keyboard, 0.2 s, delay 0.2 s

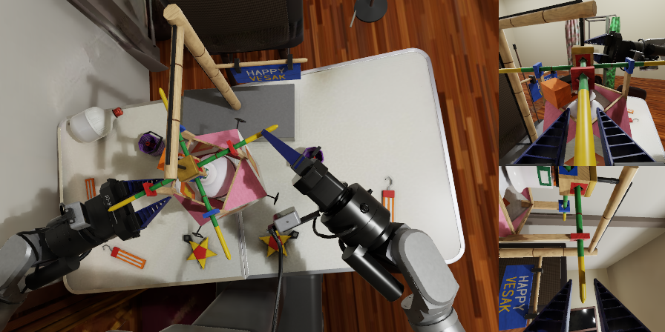R -64 486 107, -76 -15 63, 6 -98 -16, 31. L -277 539 20, 91 0 42, 42 1 -91, 37. Camera 903, -19 98 12, 98 19 0

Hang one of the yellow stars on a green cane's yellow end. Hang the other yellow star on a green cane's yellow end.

R> d16 f13 s19 k3 q1 l1 z37 L> a15 f4 s8
